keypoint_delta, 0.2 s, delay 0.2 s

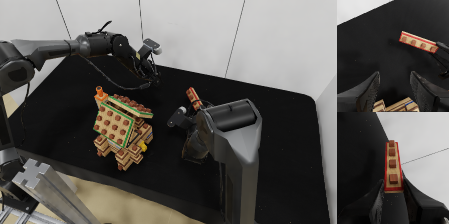R 112 632 520, 18 32 93, 49 -85 20, 31. L -44 551 593, 50 85 20, 59 -16 -79, 52. Camera 736, 0 77 63, 100 0 0

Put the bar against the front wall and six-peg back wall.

R493498504499467511463517501 L543525489499500477503504491
